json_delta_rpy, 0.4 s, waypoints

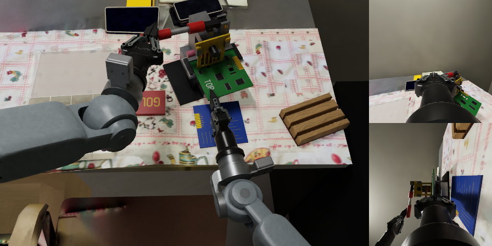R 619 -94 83, 99 13 0, 0 1 -100, 4. L 705 37 250, 94 -30 -17, -30 -95 1, 4. Camera 111 13 876, 47 -3 -88, -7 -100 0

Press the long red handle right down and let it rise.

{"right": {"position": {"x": 2.1, "y": 0.8, "z": 0.1}, "rotation": {"roll": 0.0, "pitch": -0.3, "yaw": -0.3}, "grip": 0.00}, "left": {"position": {"x": 0.2, "y": 1.2, "z": -40.2}, "rotation": {"roll": 0.8, "pitch": 0.7, "yaw": -0.5}}}
